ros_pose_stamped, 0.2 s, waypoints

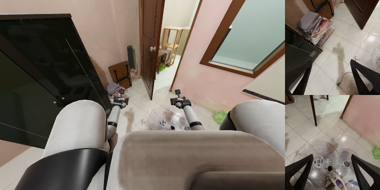R 583 -283 648, 72 -13 -68, 1 -98 20, 89. L 587 272 654, 74 13 -66, -3 -98 -22, 89. Base. Camera 61 61 1278, 69 0 -73, 0 -100 0
right_pose: {position: {x: 0.5827, y: -0.2831, z: 0.6481}, orientation: {x: 0.917, y: 0.045, z: 0.387, w: 0.090}}
right_gripper: {position: 0.0892}
left_pose: {position: {x: 0.5872, y: 0.2725, z: 0.6541}, orientation: {x: -0.910, y: 0.057, z: -0.398, w: 0.095}}
left_gripper: {position: 0.0892}
base: {forward: 0.0000, left: 0.0000, turn_left: 0.000}

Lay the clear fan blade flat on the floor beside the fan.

left_gripper: {position: 0.0890}
base: {forward: 0.0088, left: -0.0041, turn_left: 0.008}
